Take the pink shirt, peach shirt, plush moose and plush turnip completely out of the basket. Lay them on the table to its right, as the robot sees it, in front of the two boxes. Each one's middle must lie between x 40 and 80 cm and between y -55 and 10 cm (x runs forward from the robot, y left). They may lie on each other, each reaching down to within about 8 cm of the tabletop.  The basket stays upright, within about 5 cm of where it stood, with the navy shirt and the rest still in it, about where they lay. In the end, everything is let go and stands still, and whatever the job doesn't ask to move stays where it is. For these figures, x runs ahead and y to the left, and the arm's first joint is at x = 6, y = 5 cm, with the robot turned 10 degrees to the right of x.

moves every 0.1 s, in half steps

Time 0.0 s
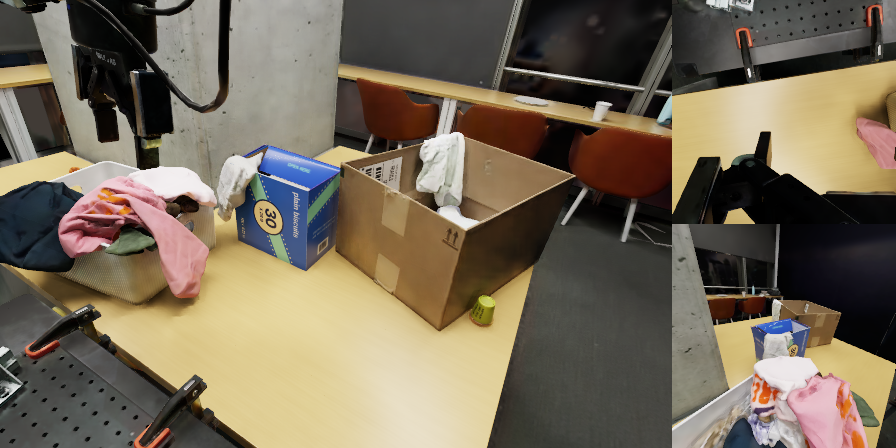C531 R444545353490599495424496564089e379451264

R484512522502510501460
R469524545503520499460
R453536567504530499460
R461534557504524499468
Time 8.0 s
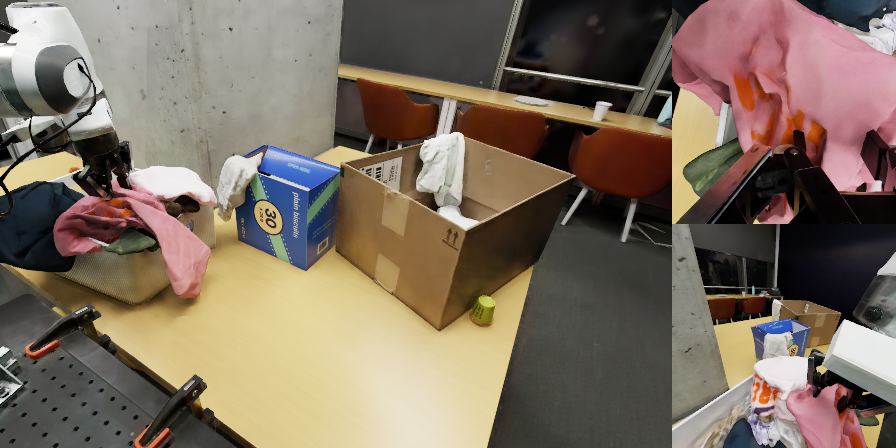C531 R397598424503598518516482597045e396463320

hold
hold
R501500498500500500460
R501500498500500500460
R501502498500500500460
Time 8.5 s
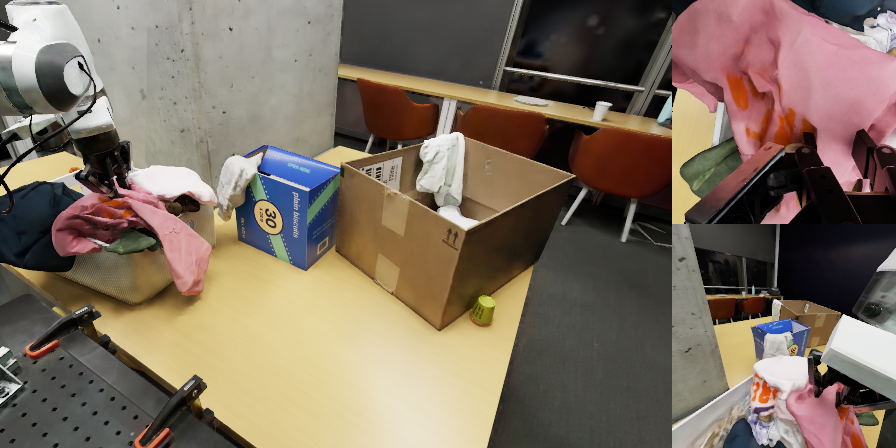C531 R397597425504598519516481597028e396463320

R498506493498500499469
R498506493498498499477
R498506493498498499479
R498506493498498499480
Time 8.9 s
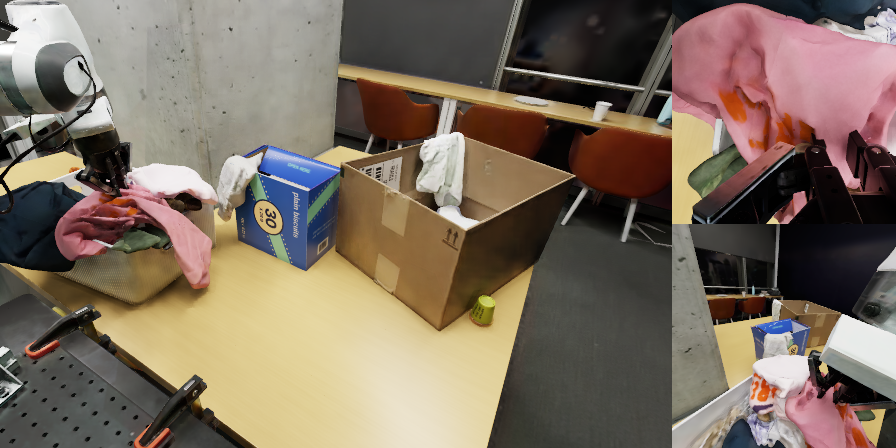C531 R397597425504598519517481597021e396463320

R498506493498498499480
R498506493
R498506493
R498506493
R498506493
R498506493
R498506493
R498506493
R498506493
R498506493
R498506493
R498506493
R498506493
R498488493
R498468493
R503442490
R508418488
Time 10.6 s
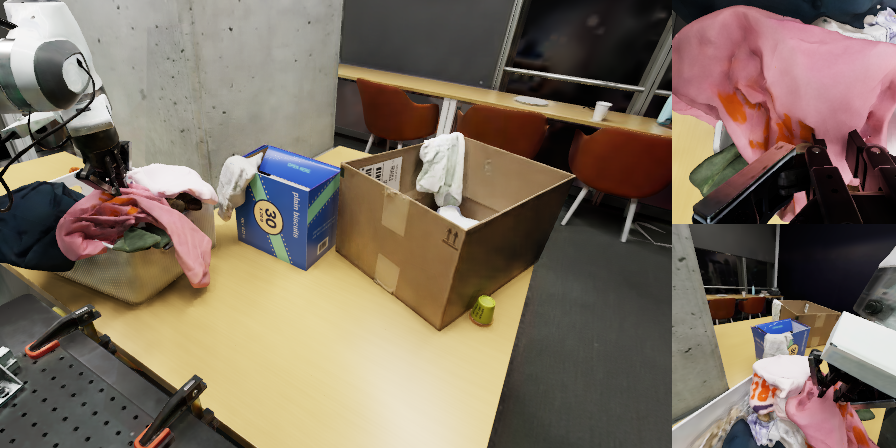C531 R398595424504598518516481597020e396462318

R526394483
R542376480499498502482
R564364472501498503482
R574362467501496503484
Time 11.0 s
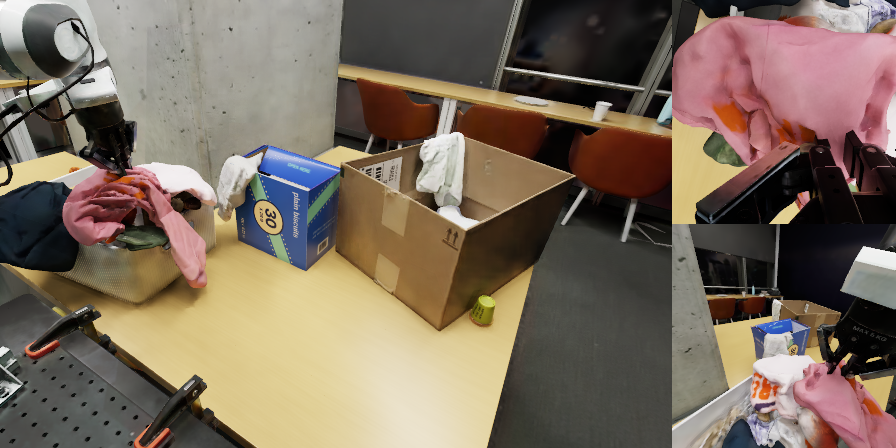C531 R404583423504598518517482597016e394458311

R580362460499496502485
R584364455499498502485
R560394464501498503485
R532428472
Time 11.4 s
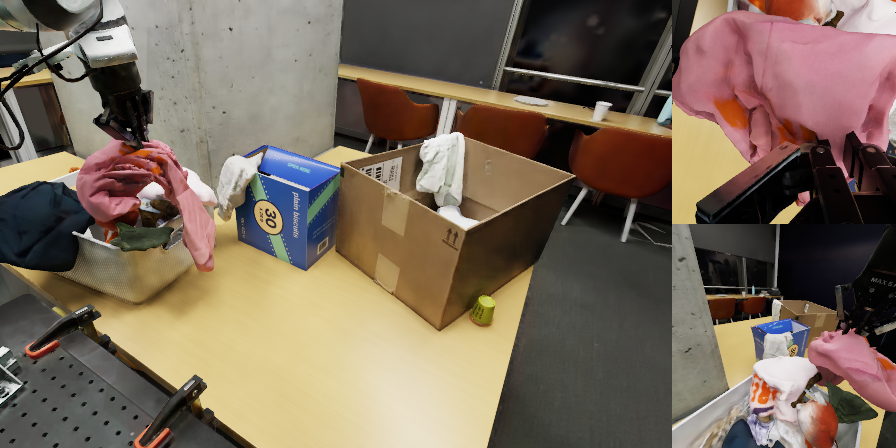C531 R416567419505598519517481597015e393454302

R505462478
R493480483
R491486482
R494486486
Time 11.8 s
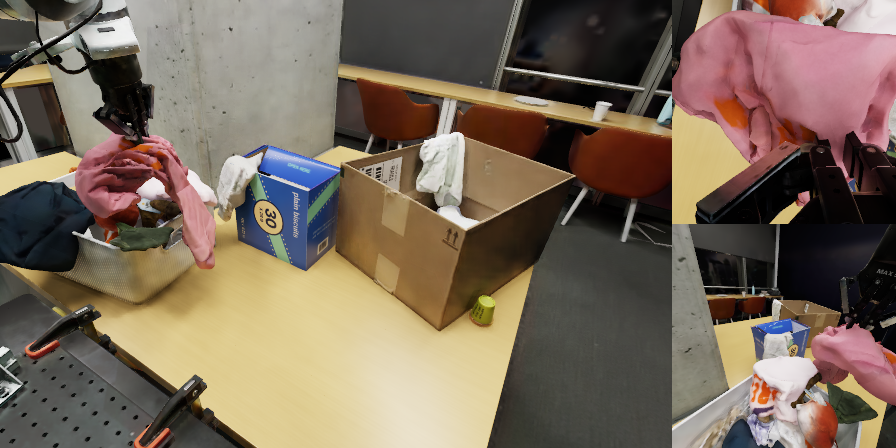C531 R416565418503598518516481597015e392454300

R497486489
R499488491
R500494494
R501500496
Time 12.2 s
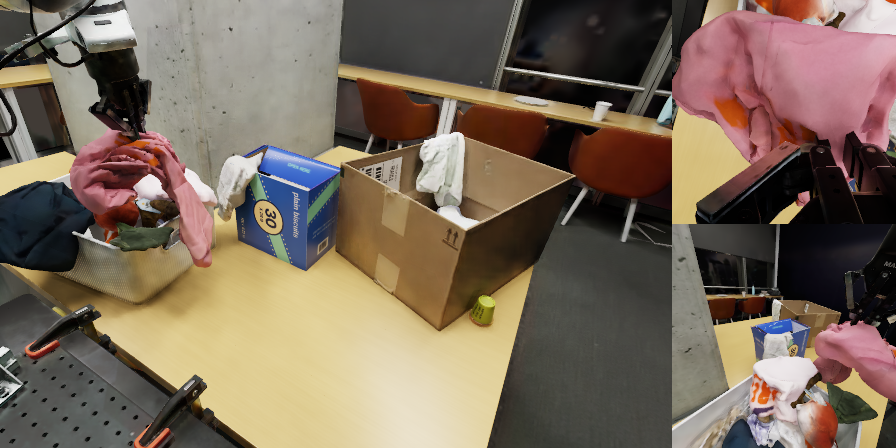C531 R416563417503598518516482597015e391453298

hold
R502504501
R501502503
R501502504
R501500504
R501500504
R501500504
R501500504
R501500504
R501500504
R501500504
R501500504
R501500504
R501500504
R501500504
R521504494
R543506482
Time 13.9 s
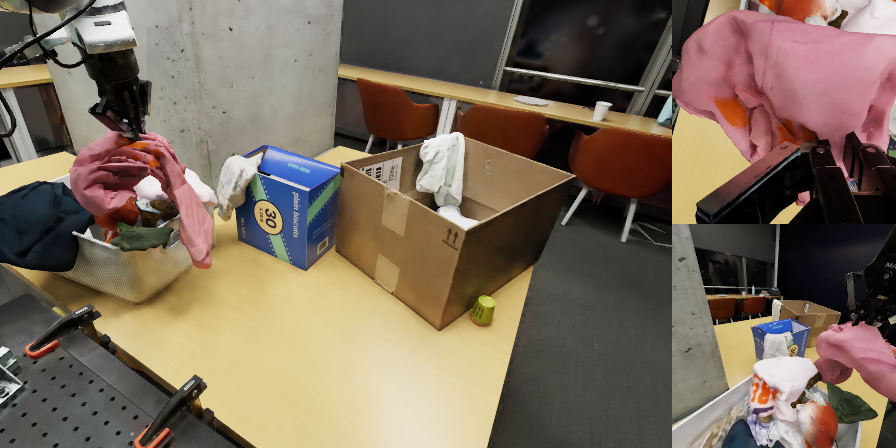C531 R417564416503598518516482597015e391453297

R567510467
R584514455
R573514456
R572512452
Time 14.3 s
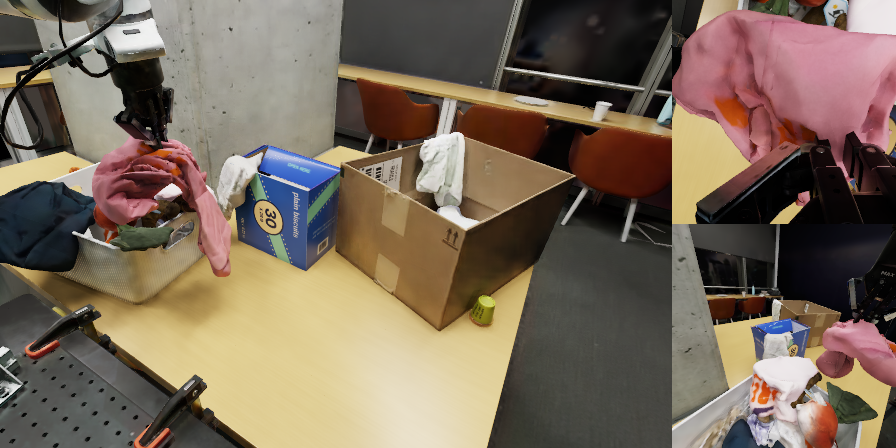C531 R428565412503598518516482597015e393453297

R571510449
R575508444
R554506454
R557504453
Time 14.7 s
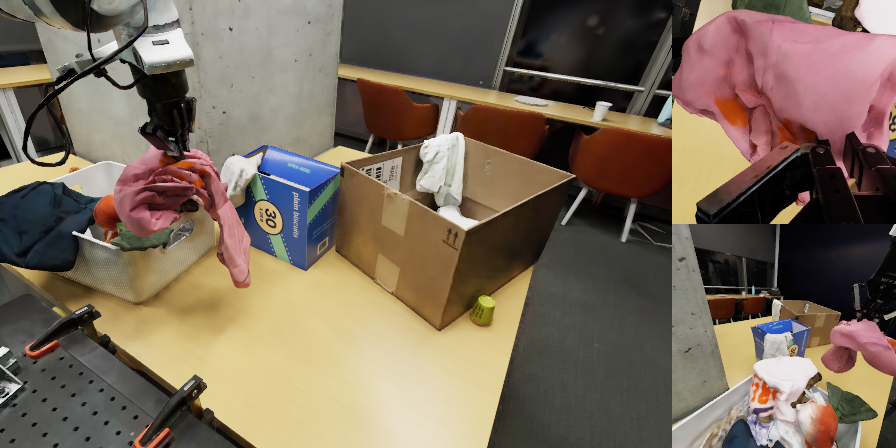C531 R439567406503598518516482597015e395453296

R558506451
R570506447
R557506453
R559506452501498498490
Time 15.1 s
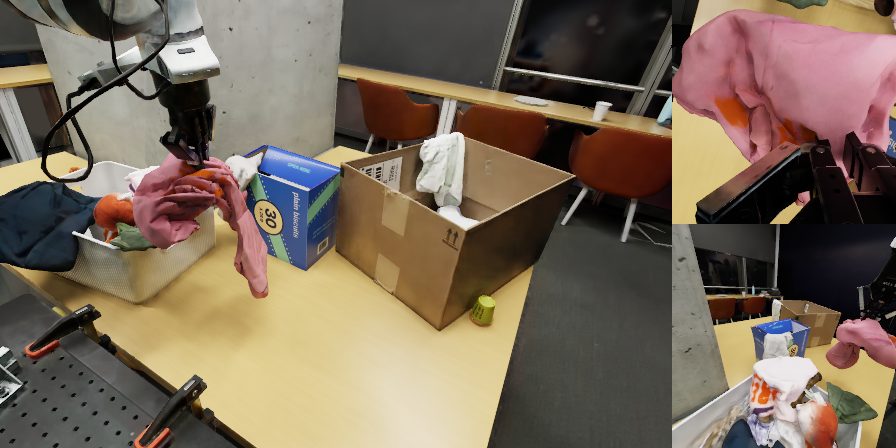C531 R449568401503598518516482597015e396453295

R561508452
R570510447
R556508457
R560510456
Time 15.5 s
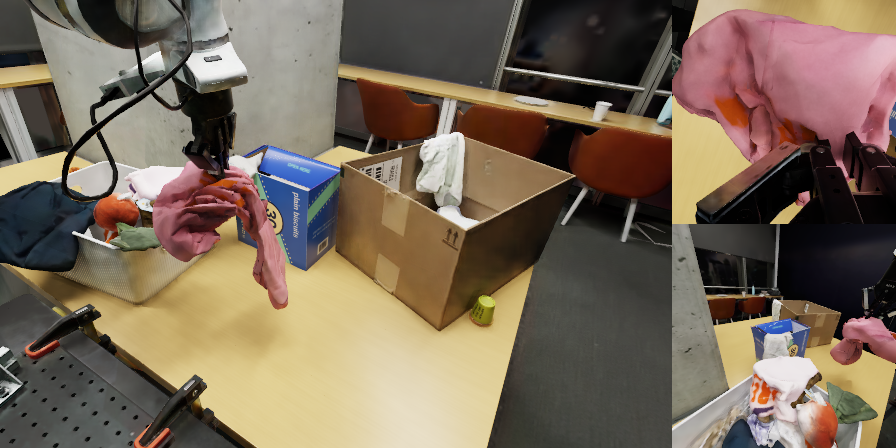C531 R459569395503598518515482597015e398453294

R562512457
R572516454
R558516462
R562518463
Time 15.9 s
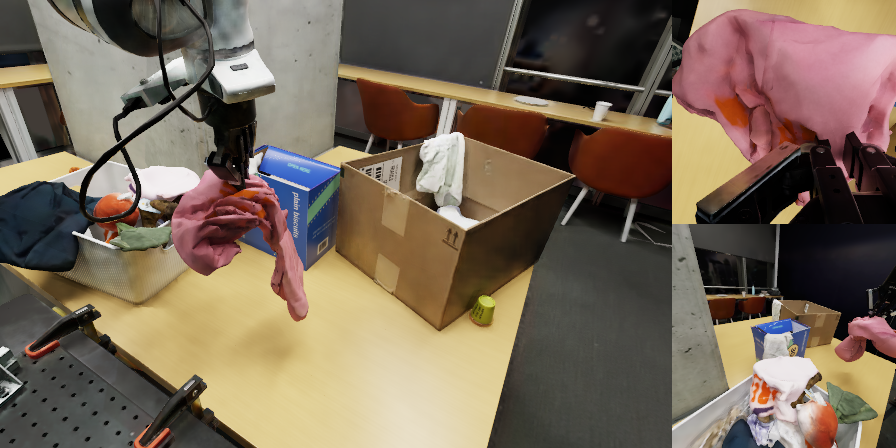C531 R469570388503598518515482597015e400453293

R568518465
R577518462
R565514473
R570514472
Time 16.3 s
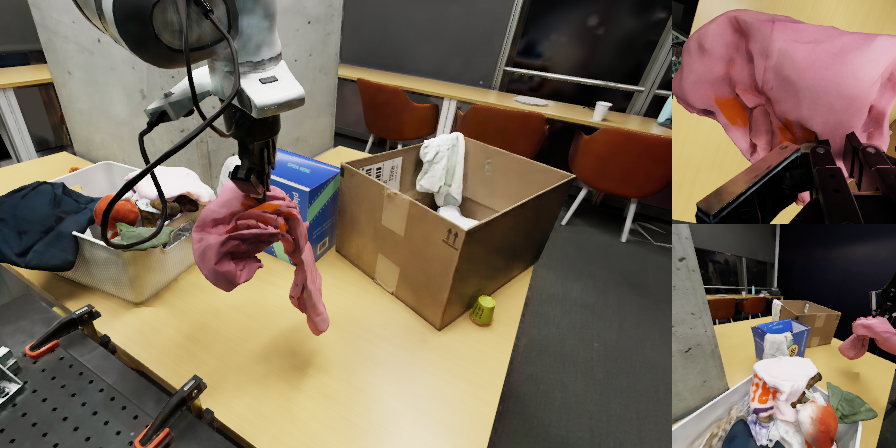C531 R478571382504598518515481597015e402454294

R574516471
R582518467
R567516473
R570516470
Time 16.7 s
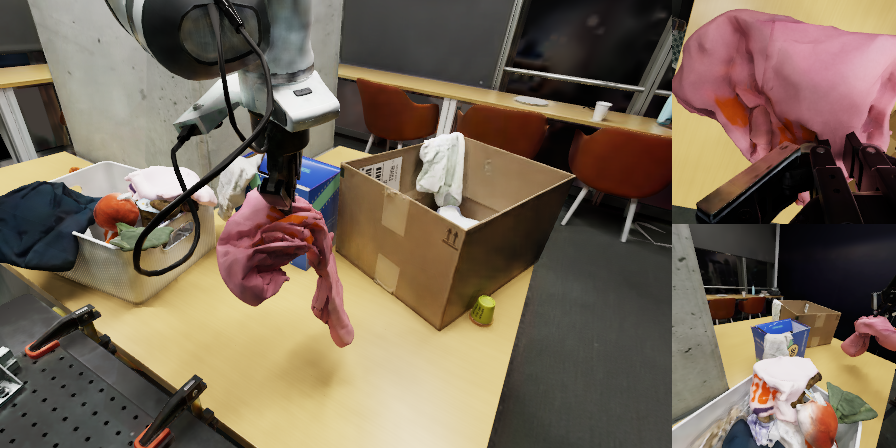C531 R489572376504598519515481597015e406455295

R573516469
R581516465
R565514473
R567516469
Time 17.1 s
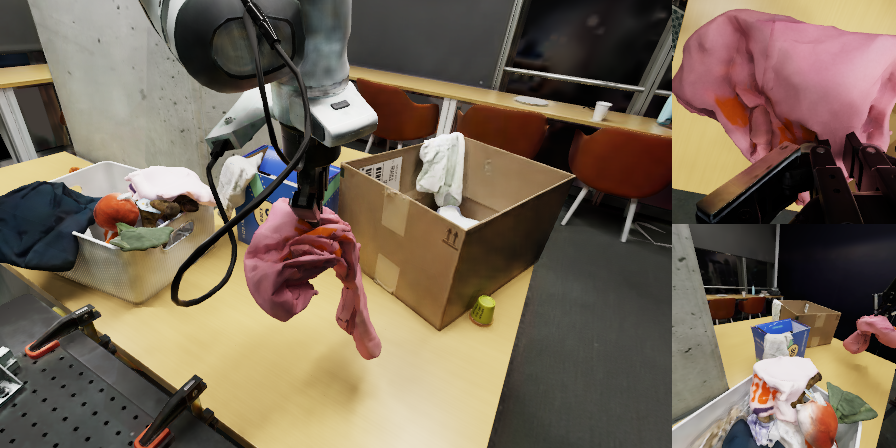C531 R500574371505598519515480597015e411457296

R567518467496498505490
R577518462496496505490
R562516470496498505490
R565516466496498505490
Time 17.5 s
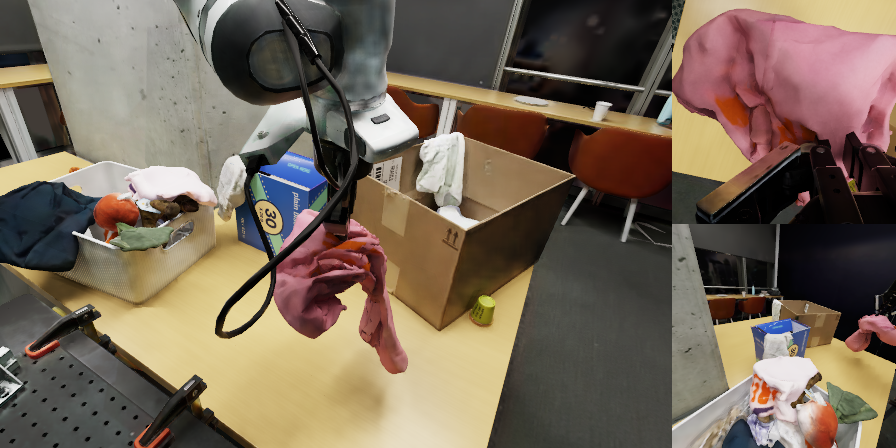C531 R510575366506598519515480597015e415459297

R567518467496498505490
R577518462498498506490
R562516470498498506490
R563526468498498506490
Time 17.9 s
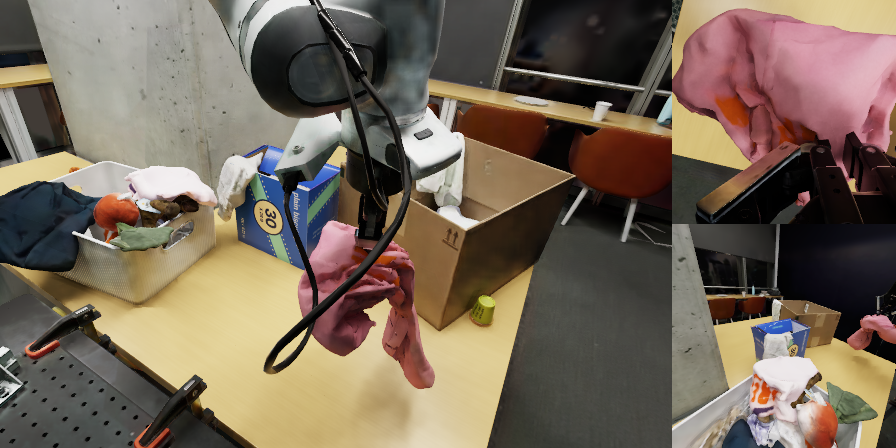C531 R520576360506598519515480597015e421461298

R565536468496498505490
R570544464496498505490
R555538471496498505490
R534558479496498505490
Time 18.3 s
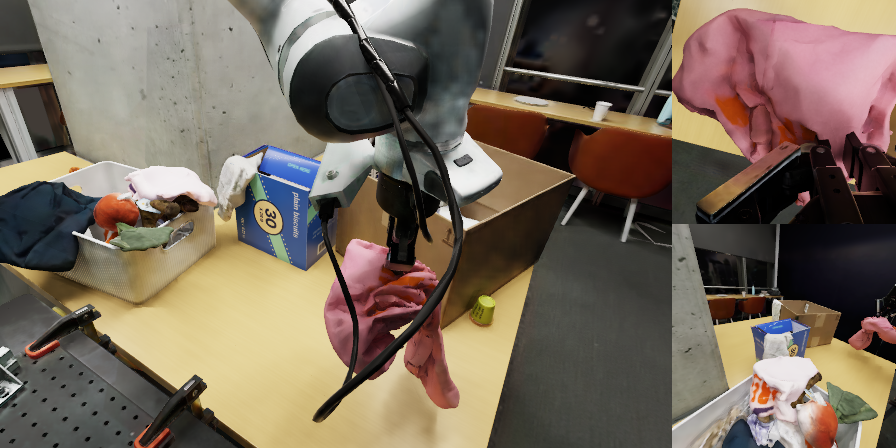C531 R529581355506598519514480597015e427465299

R514576490498498506490
R502590494498498506490
R484596505
R469598513
